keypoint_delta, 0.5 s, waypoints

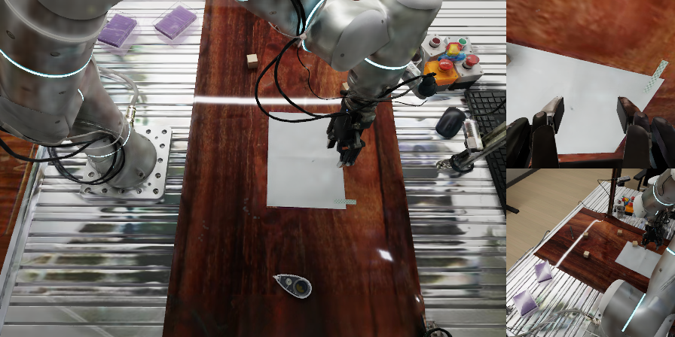R 215 777 362, -9 97 -23, 27 -20 -94, 57. Camera 827, 0 92 39, 100 1 0

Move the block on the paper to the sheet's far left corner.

R509488583509492546535523563
